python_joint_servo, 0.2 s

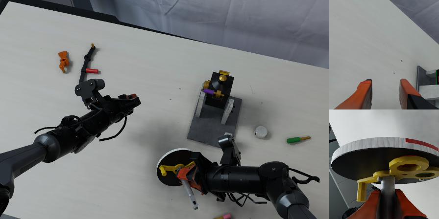R joints 17 102 -47 77 57 -24, 254 -33 126, -3 83 -56, -31 -54 -78, 15. L joints -9 101 -44 16 -15 -62, 426 162 115, 77 -27 -58, 19 -77 61, 29. Camera 68 -32 895, 41 10 -91, 25 -97 0
right.servo_j([0.295, 1.777, -0.814, 1.344, 0.998, -0.411])
right.gripper.move(0.015)
left.servo_j([-0.163, 1.757, -0.775, 0.285, -0.269, -1.090])
left.gripper.move(0.029)

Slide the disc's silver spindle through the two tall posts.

right.servo_j([0.330, 1.835, -0.844, 1.392, 0.994, -0.641])
right.gripper.move(0.000)
left.servo_j([-0.140, 1.691, -0.697, 0.493, -0.401, -1.091])
left.gripper.move(0.030)
